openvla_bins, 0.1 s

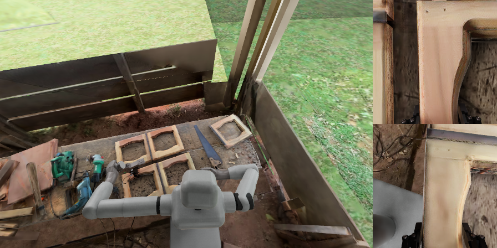R -27 505 1258, -58 54 60, -35 -84 42, 57. L -395 408 1327, 35 43 83, 36 76 -54, 54. Camera 1337, -2 -56 -83

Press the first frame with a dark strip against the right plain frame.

127 128 128 128 128 128 187 129 128 128 128 128 128 173
